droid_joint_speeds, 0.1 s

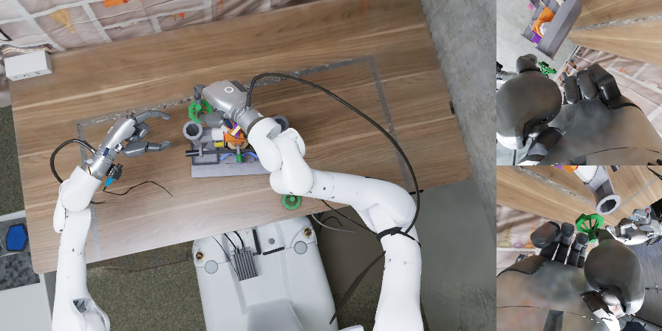R joints 3 -28 -53 -115 -24 -55 45, 623 76 364, 10 49 -87, -99 14 -4, 13, tips -44 -148 236, -43 -169 235, -11 -127 172, 11 -127 167, 23 -134 139. L joints 21 56 42 -73 -36 -33 -29, 597 177 304, -12 -88 -46, 99 -14 0, 59, tips -80 131 220, -80 203 222, -32 148 127, -13 151 125, 2 166 111. Camera 290 20 1384, 16 -3 -99, -21 -98 0

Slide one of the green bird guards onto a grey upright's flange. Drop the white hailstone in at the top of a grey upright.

[0.19, 0.23, -0.20, 0.23, -0.05, -0.19, 0.07, 1.00, 0.000, 0.000, 0.000, 0.000, 0.000, 0.000, 0.000, 0.000, 0.000, 0.000, 0.000, 0.000, 0.000, 0.000, 0.000, 0.00, 0.00, 0.00, 0.00, 0.00, 0.00, 0.00, 0.35, 0.000, 0.000, 0.000, 0.000, 0.000, 0.000, 0.000, 0.000, 0.000, 0.000, 0.000, 0.000, 0.000, 0.000, 0.000]
